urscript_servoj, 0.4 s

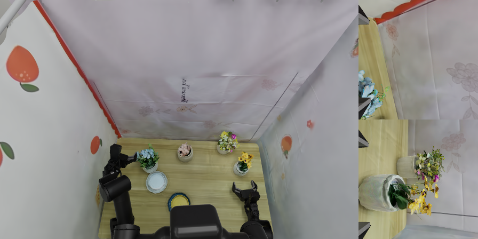R joints 38 -16 -10 -101 -19 -14 11, 327 -352 73, 96 7 -26, 7 -100 -1, 105. L joints -3 10 15 -134 -29 71 -58, 465 331 247, 80 -21 -56, -27 -96 -1, 107. Camera 59 47 1329, 49 -1 -87, -1 -100 1
servoj([0.6615, -0.2773, -0.1718, -1.7595, -0.3391, -0.2444, 0.1891]) # right
rq_move(3) # right
servoj([-0.0449, 0.1699, 0.2670, -2.3392, -0.5135, 1.2366, -1.0184]) # left
rq_move(0) # left

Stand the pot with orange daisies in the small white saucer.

servoj([0.6250, -0.3005, -0.1497, -1.7042, -0.3602, -0.2828, 0.1458]) # right
rq_move(1) # right
